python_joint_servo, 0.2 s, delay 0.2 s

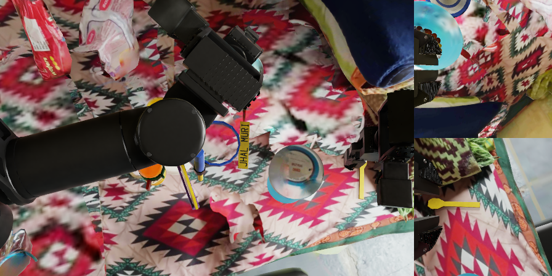R joints -61 -80 86 -110 34 -31 68, 300 -390 75, -6 -16 -99, 35 92 -17, 31. L joints -77 15 -87 -104 136 -35 70, 522 -139 292, 59 -31 -75, 34 -74 58, 6. Camera 158 6 865, 34 -8 -94, -23 -97 0
right.servo_j([-1.070, -1.390, 1.508, -1.918, 0.601, -0.541, 1.187])
right.gripper.move(0.031)
left.servo_j([-1.352, 0.253, -1.513, -1.823, 2.375, -0.605, 1.227])
left.gripper.move(0.006)

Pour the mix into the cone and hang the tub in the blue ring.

right.servo_j([-1.056, -1.381, 1.517, -1.900, 0.601, -0.513, 1.185])
right.gripper.move(0.032)
left.servo_j([-1.347, 0.225, -1.515, -1.796, 2.371, -0.636, 1.238])
left.gripper.move(0.000)
